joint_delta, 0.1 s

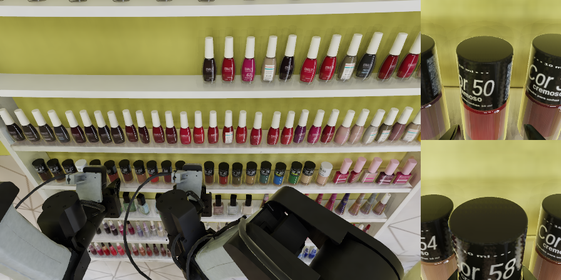R joints 46 127 63 50 45 10, 453 49 38, 99 0 -16, 0 -100 0, 28. L joints 3 114 30 74 3 0, 450 263 31, 99 0 -17, 0 -100 0, 34. Camera 50 -14 505, 77 3 -63, 3 -100 -1

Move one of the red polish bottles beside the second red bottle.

R489508513496492492490 L502513522487500500499
